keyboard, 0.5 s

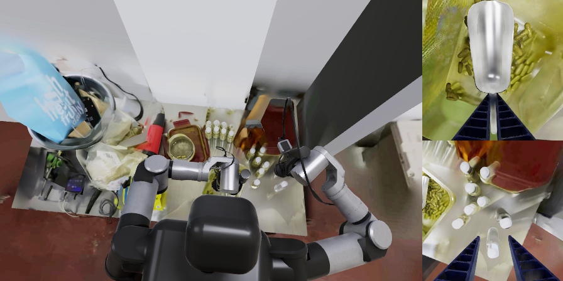R 304 1100 245, -9 97 24, 94 0 34, 46. L 77 1249 180, 1 100 1, 100 -1 8, 10. Camera 1293, 1 95 31, 100 -1 0

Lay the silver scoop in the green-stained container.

L> d1 f10 x10
